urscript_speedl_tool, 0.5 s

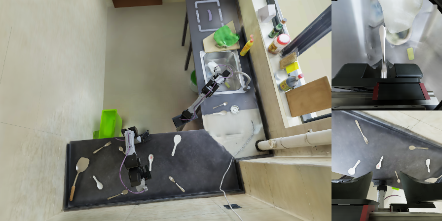R -168 1308 -113, 19 87 -46, -92 0 -39, 87. L 526 1713 749, 1 91 42, 98 -10 18, 13. Camera 1632, 0 97 26, 100 0 0

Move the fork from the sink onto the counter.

speedl(in_tool([0.000, 0.000, 0.000, 0.00, 0.00, 0.00]), a=5) # right
rq_move(0) # right
speedl(in_tool([0.055, -0.040, -0.071, -0.66, -0.22, -0.02]), a=5) # left
rq_move(255) # left
